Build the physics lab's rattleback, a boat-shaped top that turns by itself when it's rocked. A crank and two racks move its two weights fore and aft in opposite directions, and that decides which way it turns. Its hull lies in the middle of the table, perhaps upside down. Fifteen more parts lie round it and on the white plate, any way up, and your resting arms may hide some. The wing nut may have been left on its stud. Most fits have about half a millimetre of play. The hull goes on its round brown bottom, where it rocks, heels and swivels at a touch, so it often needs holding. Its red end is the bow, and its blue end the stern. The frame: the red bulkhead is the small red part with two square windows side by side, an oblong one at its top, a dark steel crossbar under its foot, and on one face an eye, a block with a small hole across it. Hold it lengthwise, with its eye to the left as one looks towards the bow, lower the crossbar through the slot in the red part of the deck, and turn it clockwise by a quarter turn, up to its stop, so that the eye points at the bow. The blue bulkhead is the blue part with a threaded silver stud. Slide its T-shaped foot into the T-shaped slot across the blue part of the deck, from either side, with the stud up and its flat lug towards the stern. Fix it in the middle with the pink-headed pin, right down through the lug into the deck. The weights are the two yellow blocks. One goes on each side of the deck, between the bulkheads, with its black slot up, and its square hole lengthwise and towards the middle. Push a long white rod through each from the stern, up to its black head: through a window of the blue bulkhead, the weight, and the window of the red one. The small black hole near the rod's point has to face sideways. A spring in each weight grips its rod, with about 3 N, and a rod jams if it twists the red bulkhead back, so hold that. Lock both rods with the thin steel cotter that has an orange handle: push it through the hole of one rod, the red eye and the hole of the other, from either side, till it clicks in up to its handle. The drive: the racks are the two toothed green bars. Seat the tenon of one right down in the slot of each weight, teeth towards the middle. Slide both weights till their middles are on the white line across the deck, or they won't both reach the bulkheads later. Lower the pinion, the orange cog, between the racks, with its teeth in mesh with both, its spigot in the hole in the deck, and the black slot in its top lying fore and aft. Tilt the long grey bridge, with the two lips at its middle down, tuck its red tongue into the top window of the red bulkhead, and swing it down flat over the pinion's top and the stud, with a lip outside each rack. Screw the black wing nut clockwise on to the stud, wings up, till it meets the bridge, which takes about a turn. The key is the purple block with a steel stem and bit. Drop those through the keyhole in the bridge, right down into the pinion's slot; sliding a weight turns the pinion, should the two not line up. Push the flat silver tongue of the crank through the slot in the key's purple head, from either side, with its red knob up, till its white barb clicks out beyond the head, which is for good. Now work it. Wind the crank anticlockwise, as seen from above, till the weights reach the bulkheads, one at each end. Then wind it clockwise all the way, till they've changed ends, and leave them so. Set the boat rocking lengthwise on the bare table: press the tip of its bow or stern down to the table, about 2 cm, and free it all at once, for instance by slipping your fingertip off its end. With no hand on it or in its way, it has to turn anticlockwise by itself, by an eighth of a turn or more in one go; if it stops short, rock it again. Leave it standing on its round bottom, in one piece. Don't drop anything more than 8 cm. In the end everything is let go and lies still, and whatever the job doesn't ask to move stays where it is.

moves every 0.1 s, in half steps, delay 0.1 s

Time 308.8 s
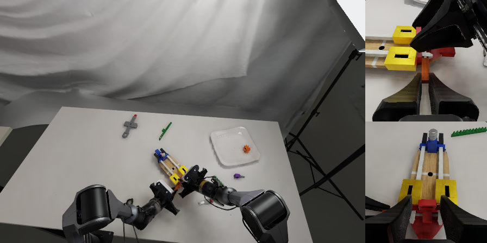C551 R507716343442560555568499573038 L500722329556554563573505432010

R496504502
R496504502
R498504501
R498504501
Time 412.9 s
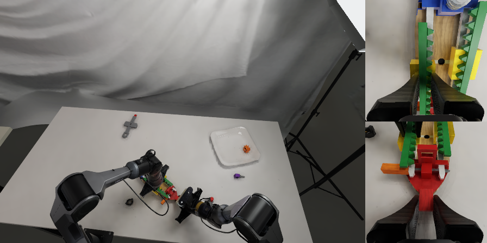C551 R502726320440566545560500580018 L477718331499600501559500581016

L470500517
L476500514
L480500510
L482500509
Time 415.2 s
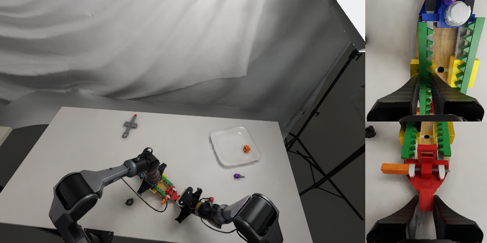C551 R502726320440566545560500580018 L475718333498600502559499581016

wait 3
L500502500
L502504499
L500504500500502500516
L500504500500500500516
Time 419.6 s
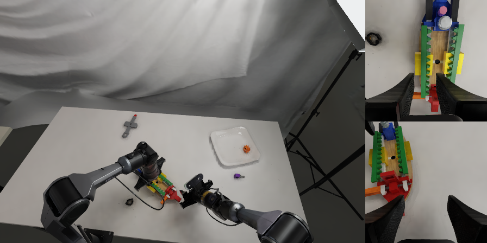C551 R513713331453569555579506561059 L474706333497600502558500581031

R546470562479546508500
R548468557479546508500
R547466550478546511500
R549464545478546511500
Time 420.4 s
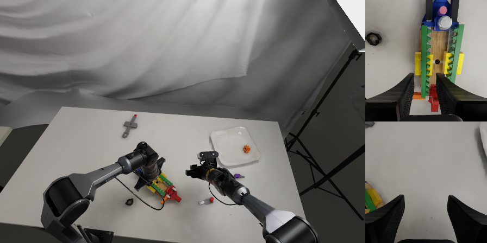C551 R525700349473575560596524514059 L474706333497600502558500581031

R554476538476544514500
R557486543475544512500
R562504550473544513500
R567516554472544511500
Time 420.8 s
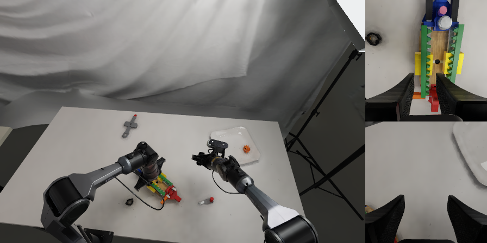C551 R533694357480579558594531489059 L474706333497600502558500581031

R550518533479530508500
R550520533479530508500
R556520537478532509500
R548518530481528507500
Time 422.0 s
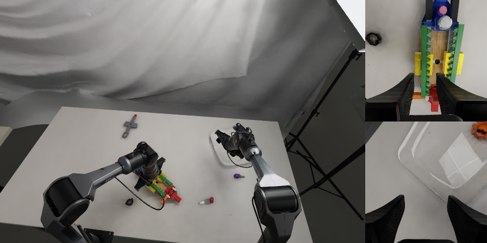C551 R559700376493590543570535438059 L474706333497600502558500581031

R557522517483526511500
R564524513482528513500
R569526513480530514500
R561524510482526513500
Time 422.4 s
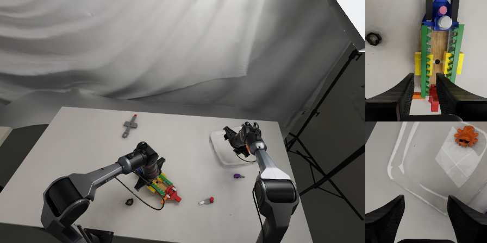C551 R569702381494592538558534426059 L474706333497600502558500581031

R565526506482528513500
R570528506481530516500
R562524503485526514500
R564526500483528515500
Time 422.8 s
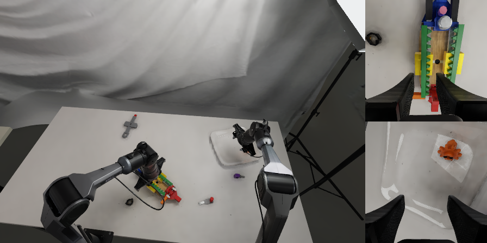C551 R579706384493594533544533416059 L474706333497600502558500581031

R561526497485526514500
R558524496485526514500
R543520492487520511500
R531524491489514510500
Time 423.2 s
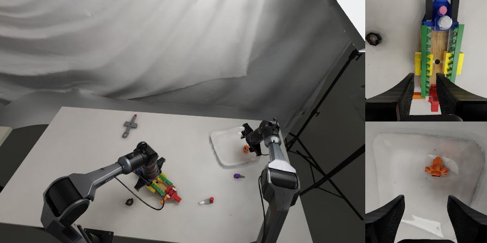C551 R589709385491595529530530409059 L474706333497600502558500581031

R523526493489510510500
R520528495491508509500
R517526494490508507500
R514522493492508506500
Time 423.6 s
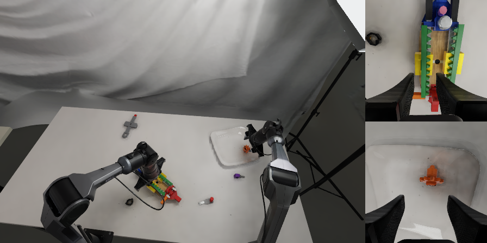C551 R593712386490596527523529407059 L474706333497600502558500581031

R513520494492508506500
R513520494492508506500
R514520493492506506500
R512518492494506505500
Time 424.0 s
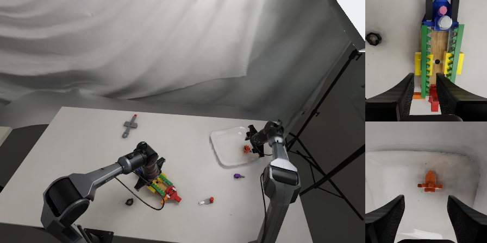C551 R595714386489596526520528406059 L474706333497600502558500581031

R508512489494504505500
R504508489493504504500
R501508488493502504500
R501508488495502503500
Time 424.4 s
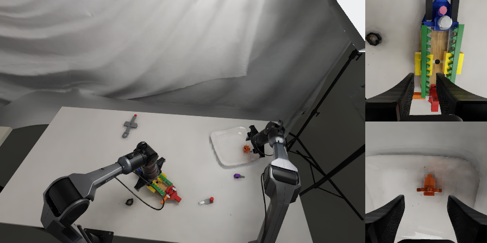C551 R596715387489596526518528406059 L474706333497600502558500581031

R501508488495500503500
R502506490
R501506493
R500504496
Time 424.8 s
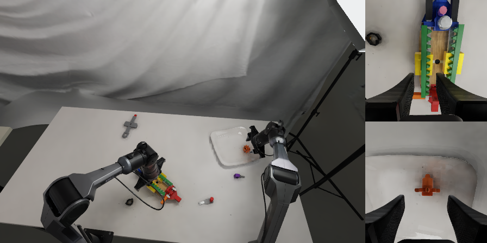C551 R597716386488596525518527405059 L474706333497600502558500581031

hold
hold
hold
R495514509
R491526513501498497500
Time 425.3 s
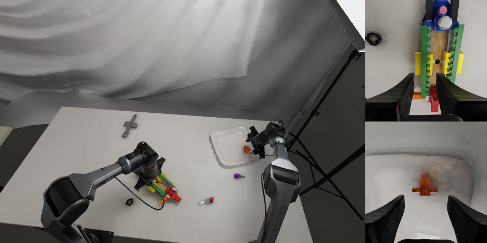C551 R596716385488596524517526405059 L474706333497600502558500581031

R489530514
R488530517
R491524518
R493520517
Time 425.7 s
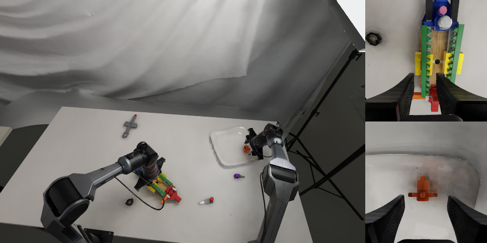C551 R596721386487597522518524405059 L474706333497600502558500581031

R495514513
R495512513
R495512513
R495516513
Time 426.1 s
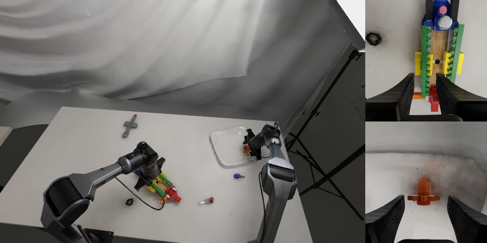C551 R595724386487597522518524405059 L474706333497600502558500581031

R495516513
R495512512
R496506511
R495502509
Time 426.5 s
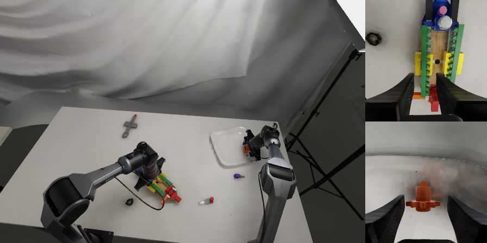C551 R595726387488597522518524405059 L474706333497600502558500581031

R495500509
R495500509
R495500509
R496500506
R497500504
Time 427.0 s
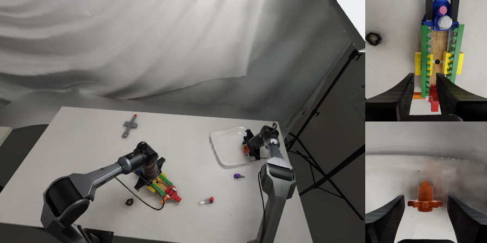C551 R595726388488597523518525405059 L474706333497600502558500581031

hold
hold
hold
R501502497500498500472
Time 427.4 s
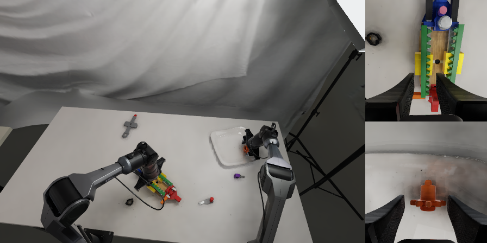C551 R594726388488596524519526405059 L474706333497600502558500581031

R501502497500498500472
R499502498498498501483
R499500498498498501489
R499500498500498500489
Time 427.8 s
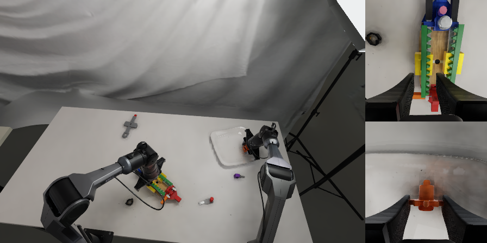C551 R594726388488596524519526405043 L474706333497600502558500581031

R499500498500498500489
hold
hold
hold
hold
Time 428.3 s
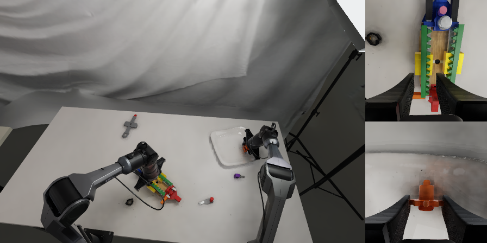C551 R594726388488596524519526405043 L474706333497600502558500581031

R501480497
R503460496498502501490
R482444500498498501490
R462428505500496500490
R440436509503492501490
R419452508503490501490
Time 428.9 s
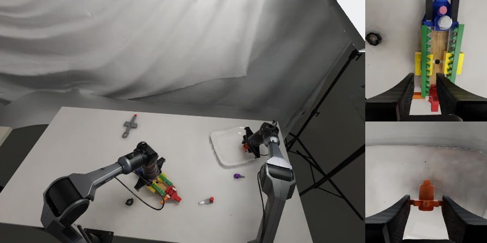C551 R591720388487596523521525405043 L474706333497600502558500581031

R419468507502488499490
R417478503500488500490
R417484498500490500490
R420488497500490500490
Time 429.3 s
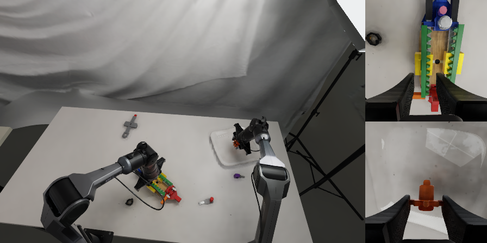C551 R577716390484596522529526408043 L474706333497600502558500581031

R420490492501490502490
R420490490501490502490
R423490493503490501490
R421490494504490500490
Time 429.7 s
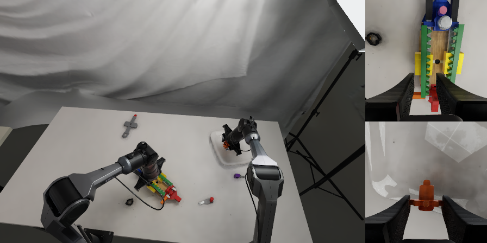C551 R563716387482597519536524410043 L474706333497600502558500581031

R418492496504490500490
R421492494504490500490
R420494492504492500490
R420496490504492498490
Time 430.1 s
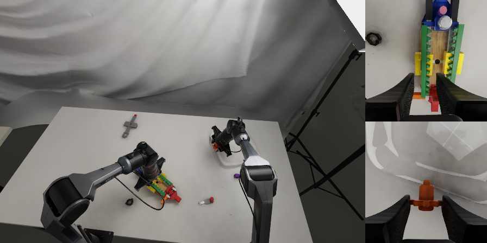C551 R550717385480597517543524413043 L474706333497600502558500581031

R424496490504492500490
R423498489504492500490
R422502487505490497490
R425502488505492497490
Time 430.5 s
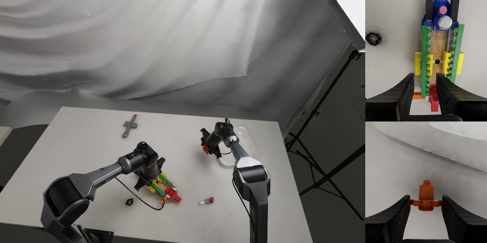C551 R536718382479597516548524416043 L474706333497600502558500581031

R425502483505492497490
R429502483504492498490
R437502484504492498490
R454500492504496500490
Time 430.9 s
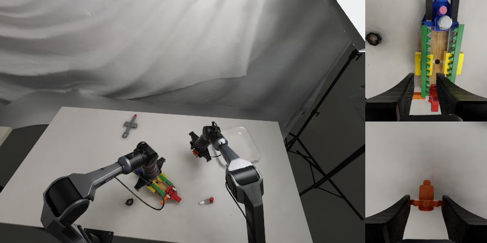C551 R523720378479597515554524419043 L474706333497600502558500581031

R469510495
R479518499504500500490
R485522501
R487520502
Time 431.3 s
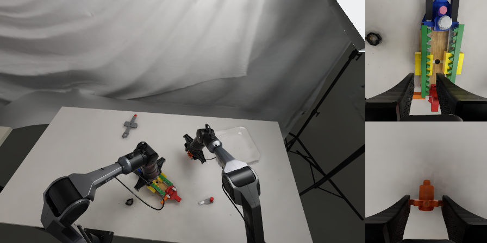C551 R517721376478596515556525421043 L474706333497600502558500581031

R489518501
R489516501502500499490
R489514501
R489514501
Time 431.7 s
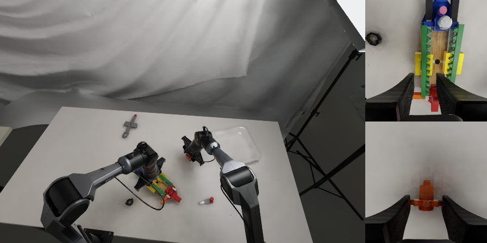C551 R516724375479597515557525422043 L474706333497600502558500581031

R492514502
R495510504
R498504505
R498502505
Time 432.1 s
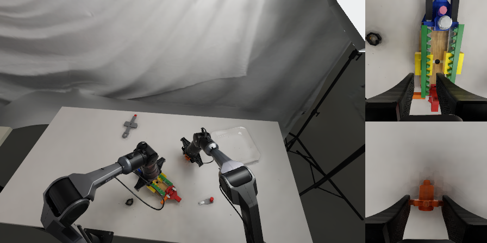C551 R514726374479597515557525422043 L474706333497600502558500581031

R498500505
R500500504
R500500504
hold
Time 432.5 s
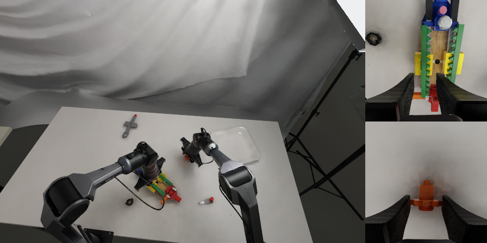C551 R514726375479596515557525421043 L474706333497600502558500581031

hold
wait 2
R504502503
R506504504501498502490
R504504503
